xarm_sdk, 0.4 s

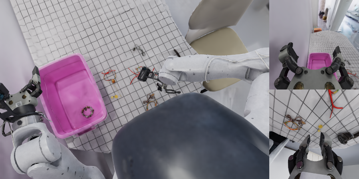R 312 -188 78, 0 4 -100, 66 -75 -3, 33. L 472 289 490, 99 0 -12, 0 -100 0, 121. Camera 186 25 1043, 16 -8 -98, -43 -90 0
right.set_servo_cartesian([311.5, -187.9, 78.2, -178.2, -1.6, 41.2])
right.set_gripper_position(229)
left.set_servo_cartesian([472.0, 288.6, 490.4, 180.0, -83.1, 0.0])
left.set_gripper_position(850)

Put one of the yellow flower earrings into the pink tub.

right.set_servo_cartesian([305.8, -218.1, 38.9, -178.7, 0.1, 40.7])
right.set_gripper_position(228)
left.set_servo_cartesian([472.1, 288.5, 490.3, 180.0, -83.0, 0.0])
